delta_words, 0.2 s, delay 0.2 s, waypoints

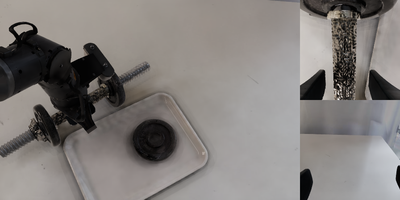R 294 449 62, 16 14 98, 99 -8 -14, 100. L -150 593 310, 2 99 14, 58 10 -81, 51. Camera 647, 0 88 48, 100 0 0

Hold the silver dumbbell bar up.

R right 0 L down 15 away 6 tipaway 1 close 1
